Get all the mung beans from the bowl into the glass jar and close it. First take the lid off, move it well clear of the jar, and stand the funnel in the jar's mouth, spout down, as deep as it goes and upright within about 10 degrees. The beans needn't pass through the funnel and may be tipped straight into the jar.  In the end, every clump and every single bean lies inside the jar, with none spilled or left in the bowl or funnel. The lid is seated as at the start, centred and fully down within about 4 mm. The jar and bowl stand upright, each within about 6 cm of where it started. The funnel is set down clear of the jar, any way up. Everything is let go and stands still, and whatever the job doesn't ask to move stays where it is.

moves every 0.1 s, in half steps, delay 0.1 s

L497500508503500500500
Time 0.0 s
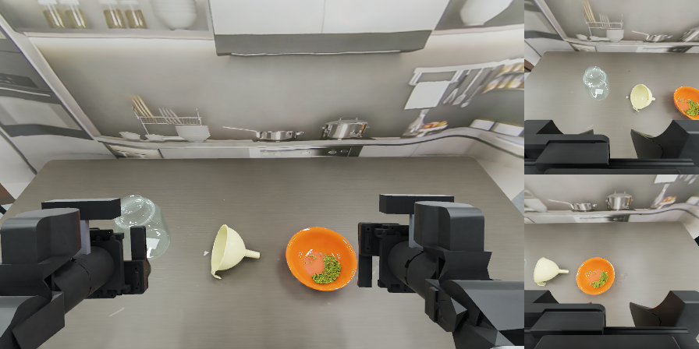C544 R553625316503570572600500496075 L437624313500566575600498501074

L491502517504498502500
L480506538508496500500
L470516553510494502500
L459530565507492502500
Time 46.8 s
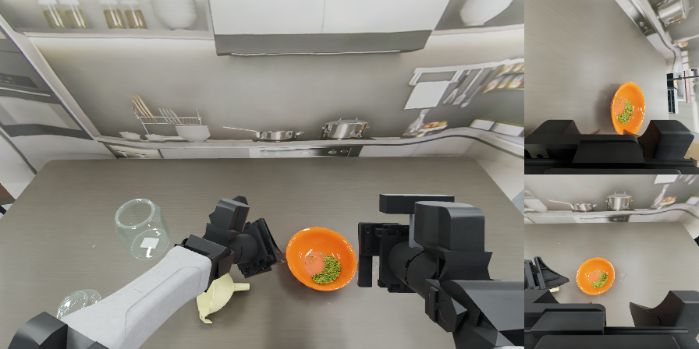C544 R553625316503570572600500496074 L506658334555569547576435507044

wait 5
L501504501
L507508504
L514518512
L522526518
L527532524
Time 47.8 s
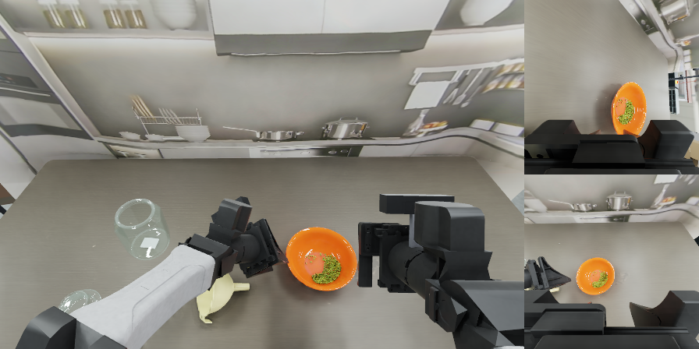C544 R553625316503570572600500496074 L507659334554570547576436507044

L527532526
L520522522
L516516520
L515512519
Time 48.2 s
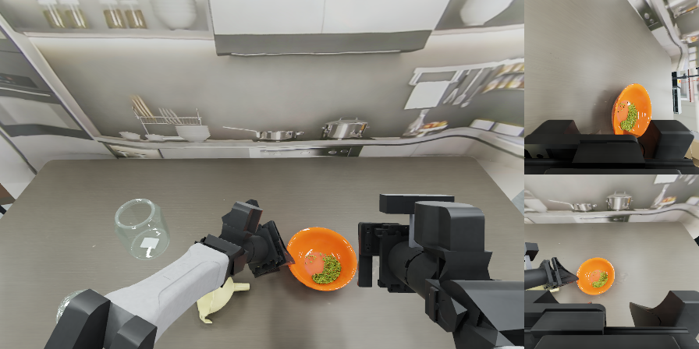C544 R553625316503570572600500496074 L512665337554570545577436507044

L515510519
L511510515
L509510513
L511508515
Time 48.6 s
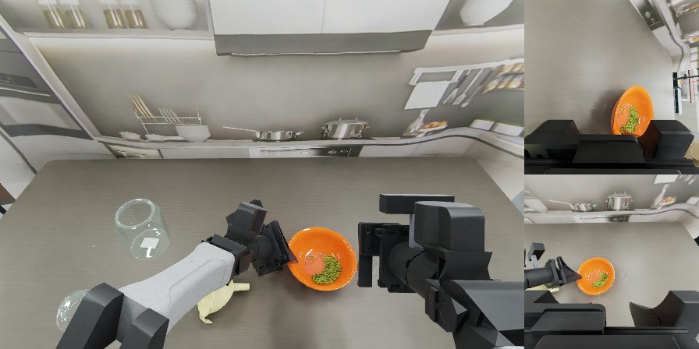C544 R553625316503570572600500496074 L514668339554570546577436507044

L511508515
L509506513
L507506510
L505502509
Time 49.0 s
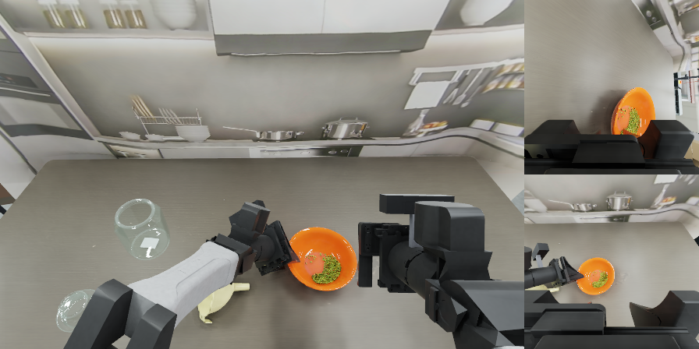C544 R553625316503570572600500496074 L515670340554570546577436507044

L504500507
L503498506
L501496507
L501496507
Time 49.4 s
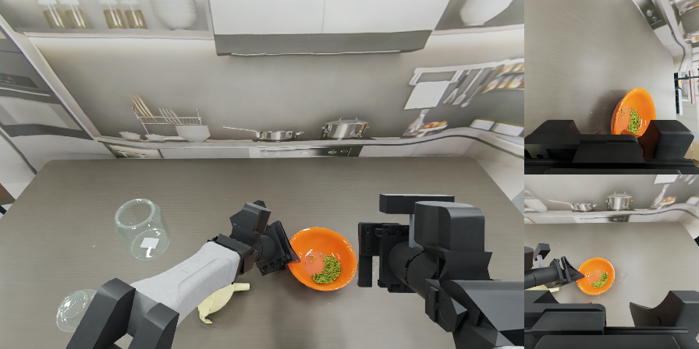C544 R553625316503570572600500496074 L516670341554570546577436507044

L500498506
hold
hold
hold
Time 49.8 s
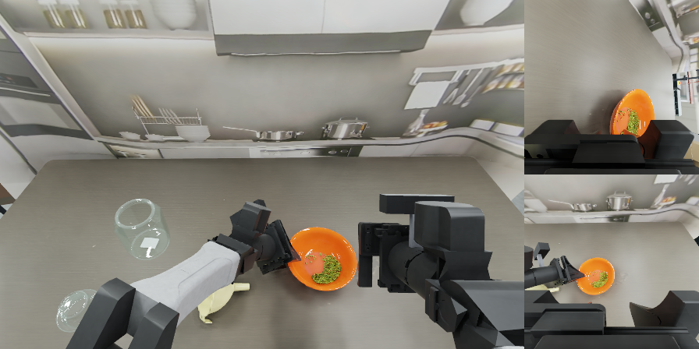C544 R553625316503570572600500496074 L516670342555569547576436507044

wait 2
L499500501500500500460
L499500501500500500460
L500500500500500500472
L500500500500500500494
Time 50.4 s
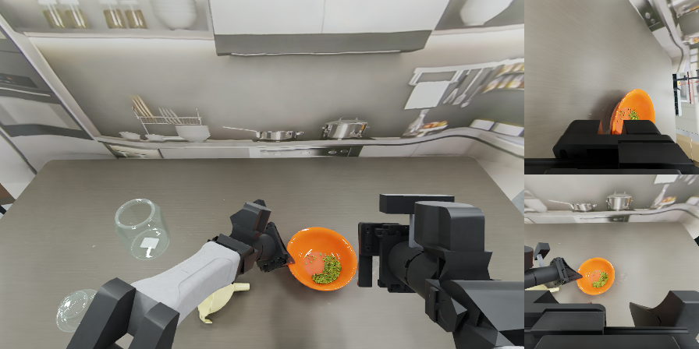C544 R553625316503570572600500496074 L516670342555569547576436507007

hold
L501496499501500499496
L501496499501500499496
L500494497
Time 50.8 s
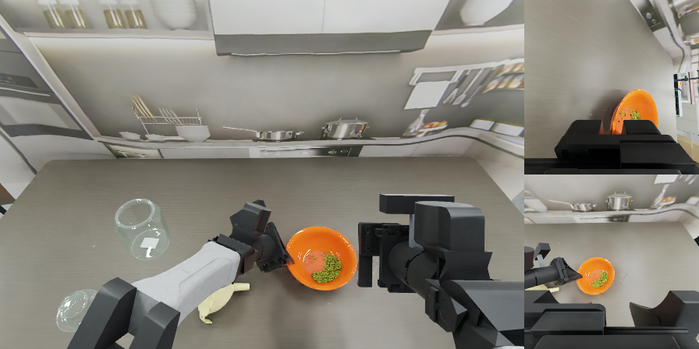C544 R553625316503570572600500496074 L516670342554570547577436507005

L500490497
L500480497
L499470496
L490454498
L482438501
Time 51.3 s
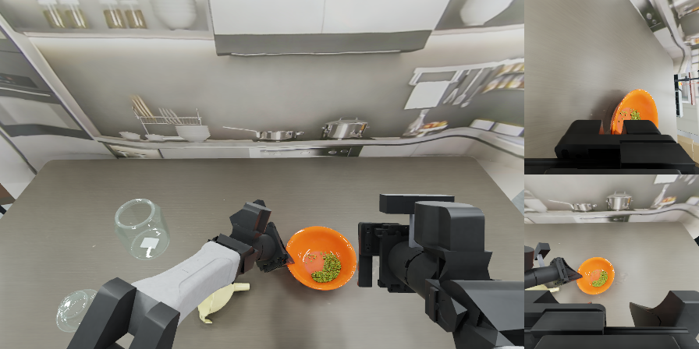C544 R553625316503570572600500496074 L516670342553570547577436508005

L463422504504498499496
L447406511509496497496
L431394520514494495496
L424388524517494495496
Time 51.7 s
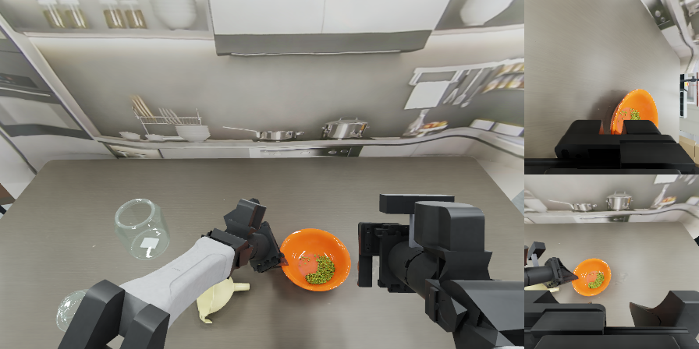C544 R553625316503570572600500496074 L512669340551574544579439512005

L440402515516496493496
L439414508513498496496
L436422502510500496496
L441430498510500496496
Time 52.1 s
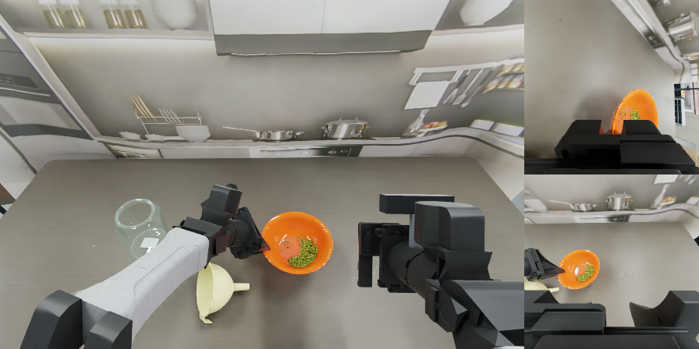C544 R553625316503570572600500496074 L499659345547572550578439514005

L433424505513498496496
L429420500513498499496
L438428495511500498496
L434426499514500498496
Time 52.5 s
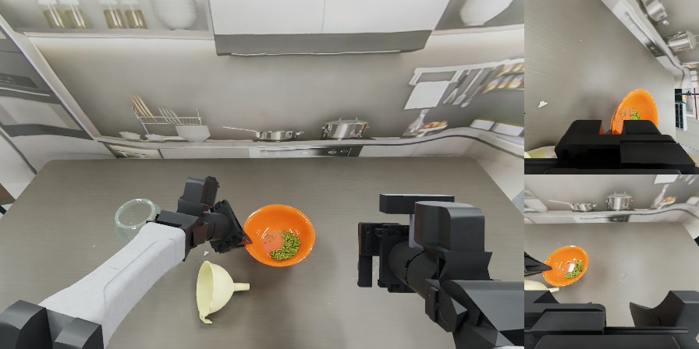C544 R553625316503570572600500496074 L488654347544572554578440517005

L431424499513500499496
L439428496513500499496
L436422502516500499496
L433414505518500499496
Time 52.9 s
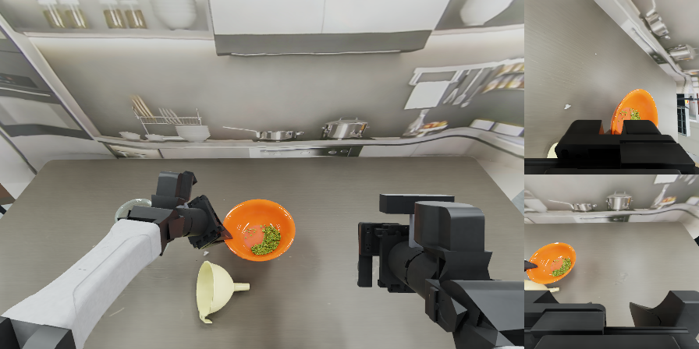C544 R553625316503570572600500496074 L476651347540573556579441519005

L440412504518500499496
L437406509523500501496
L433404508521500502496
L442410505520500501496
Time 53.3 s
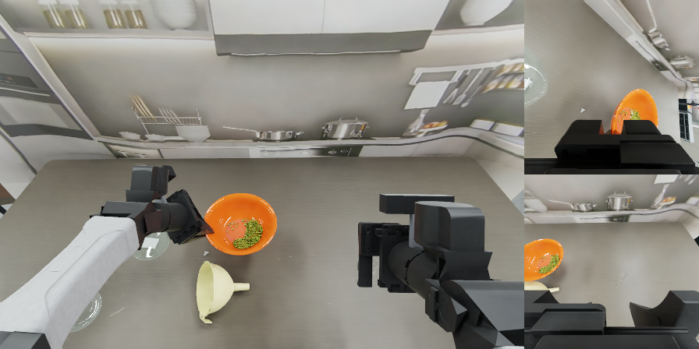C544 R553625316503570572600500496074 L465646349537572558579443521005

L436410508521498502496
L432410506521498502496
L440414504520500504496
L435412503521500505496
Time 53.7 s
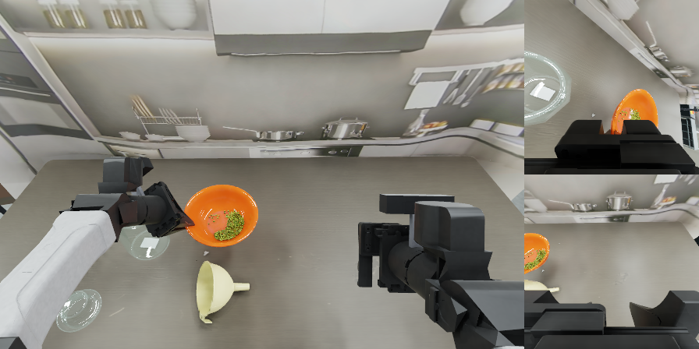C544 R553625316503570572600500496074 L456642351533571562580444522005

L432410503522500506496
L442414502521500505496
L435416503522498506496
L431418502522498506496
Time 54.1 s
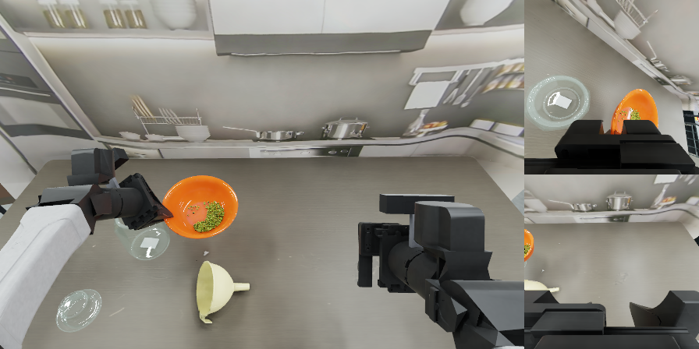C544 R553625316503570572600500496074 L443636353527569567581446523005

L439422499520498506496
L435424501519498509496
L432424503519498509496
L439434502517498509496
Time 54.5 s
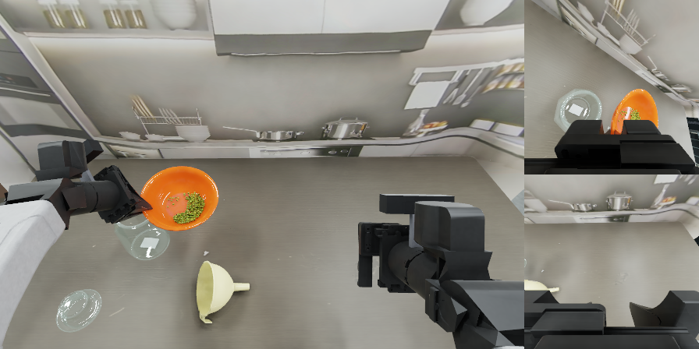C544 R553625316503570572600500496074 L431630354522567571582448524005

L430442505518496511496
L426452506517496512496
L436462505512498510496
L429462509514496512496
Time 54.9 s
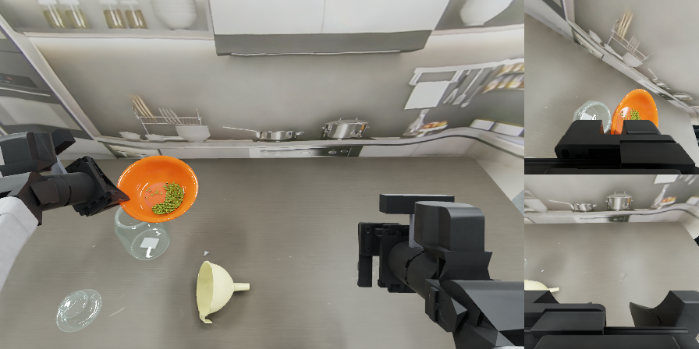C544 R553625316503570572600500496074 L420624356515562577584451524005

L423472511514494515496
L432480509511494512496
L423484511511494515496
L417484514514492517496
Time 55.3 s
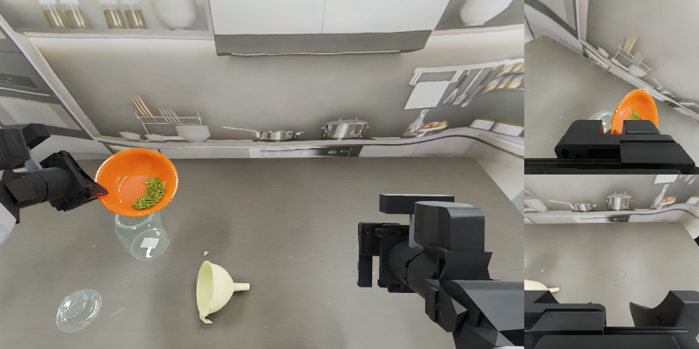C544 R553625316503570572600500496074 L409621357508559580586455525005

L425482513514492517496
L427488510511492515496
L435492509508492514496
L442492511509494513496
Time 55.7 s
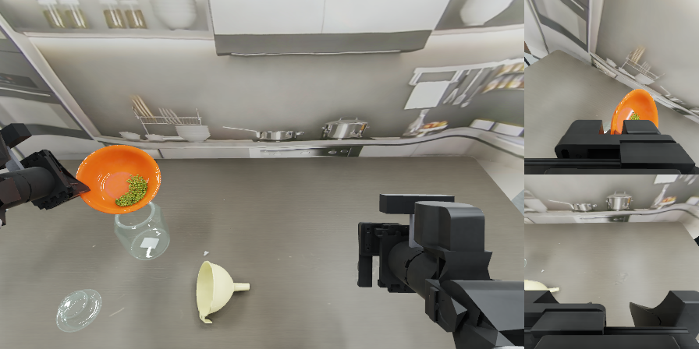C544 R553625316503570572600500496074 L398621360501555584588459526005

L452492507508494512496
L457490504507496510496
L463492502505496509496
L466496502504496507496
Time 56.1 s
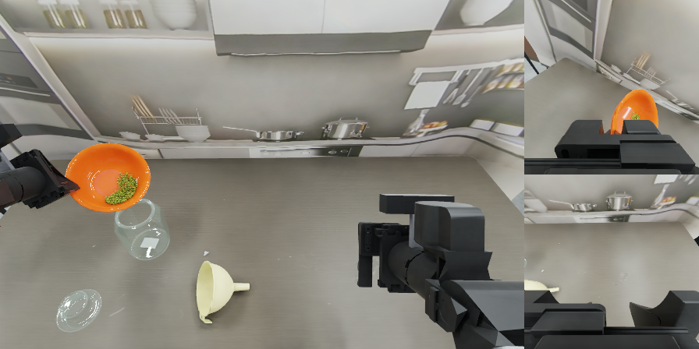C544 R553625316503570572600500496074 L392621361496552585589463527005

L467494503504496507496
L469494502504496507496
L474492502503496506496
L473490500504496504496
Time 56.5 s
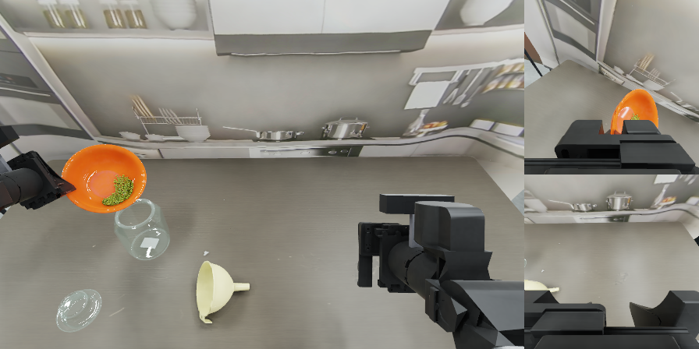C544 R553625316503570572600500496074 L389623362494552585589464528005

L472490502505498506496
L474488502505498506496
L480488499504498504496
L486488499
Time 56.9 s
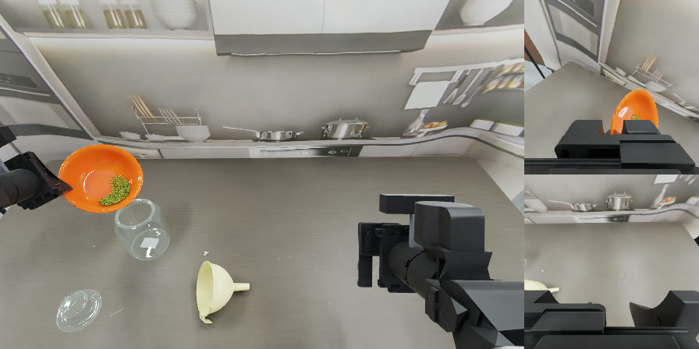C544 R553625316503570572600500496074 L386623362493551586589465528005

L489488500
L489488500
L487488498
L489488500
L492490500
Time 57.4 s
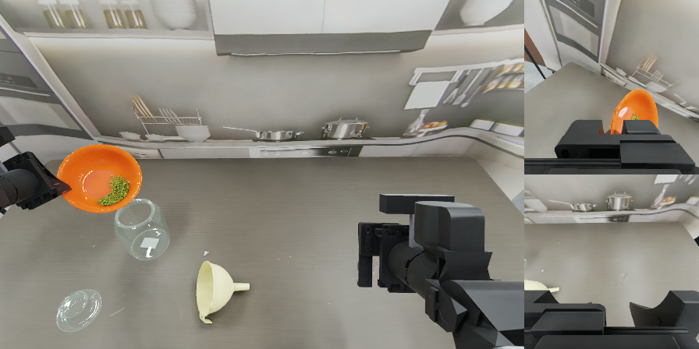C544 R553625316503570572600500496074 L386623362493551586589465528005

L496490501
L500496500
hold
hold
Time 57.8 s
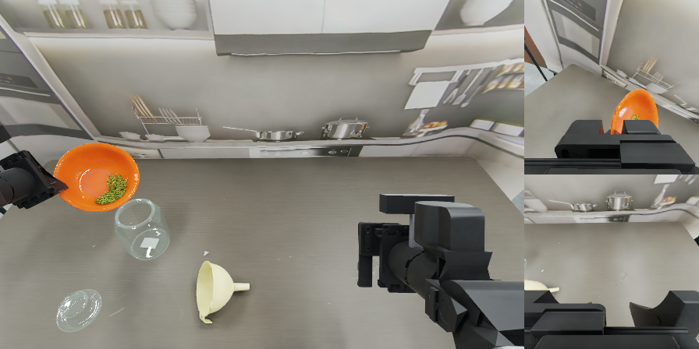C544 R553625316503570572600500496074 L385622362492550586590466528005

hold
L501498499500500503496
L503496497501500504496
L506494495504498513496
L509492489506496519496
L515498478503494524496
L525492471503494527496
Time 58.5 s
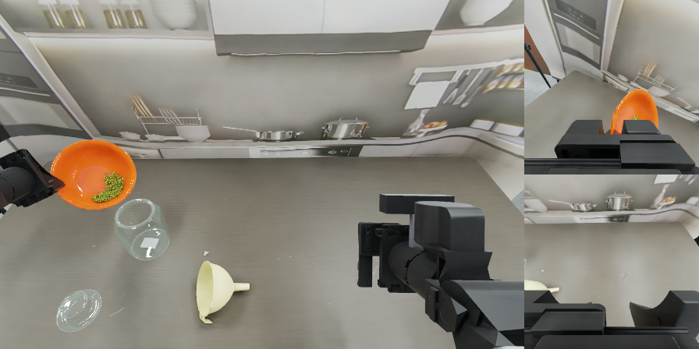C544 R553625316503570572600500496074 L382621364488545588591470528005

L532480473507496529496
L534476471509496530496
L531478471509496527496
L528488471506496524496
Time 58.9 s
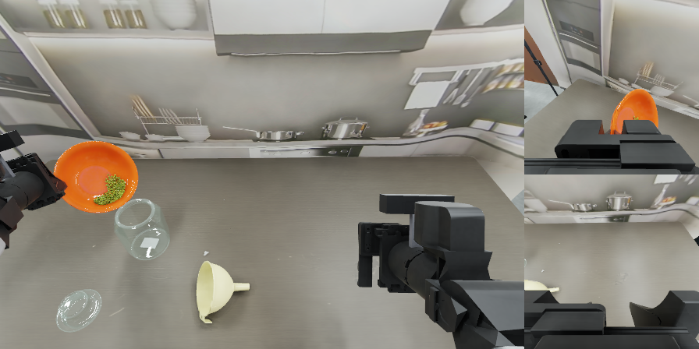C544 R553625316503570572600500496074 L385620362480537591594483528005

L526494473506496521496
L526498473505496520496
L526496473504498519496
L526494473505498517496
